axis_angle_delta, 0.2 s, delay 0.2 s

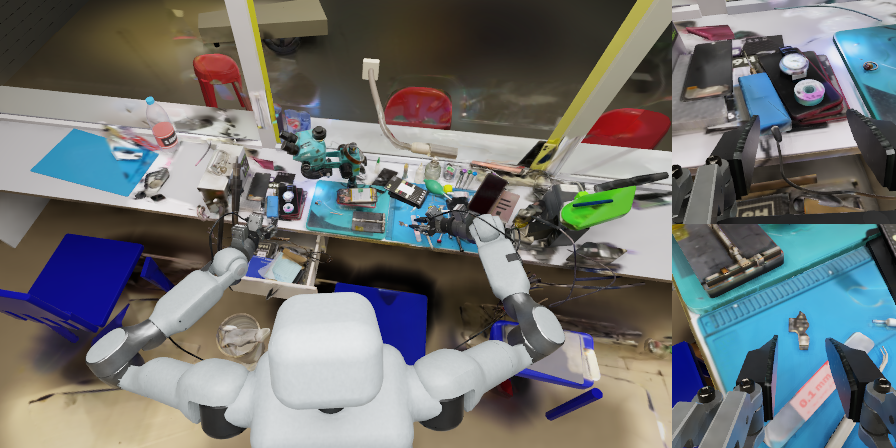R 635 -314 42, 50 58 -64, 75 -66 0, 34. L 630 219 111, 83 -24 -50, -27 -96 1, 56. Camera -107 -18 1215, 54 0 -84, -3 -100 -2

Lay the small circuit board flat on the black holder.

right position: 1.2 1.3 -1.6; rotation: -0.62 -0.27 -0.74 0.7; gripper: 3.4
left rotation: 0.35 -0.21 -0.91 0.1; gripper: 5.7
